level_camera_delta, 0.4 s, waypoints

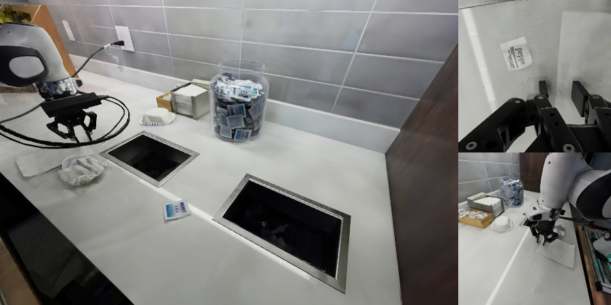R -512 384 557, 0 100 0, -65 0 -76, 33. Camera 400, 2 61 79, 100 -3 0

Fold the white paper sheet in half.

R496418492500500500539
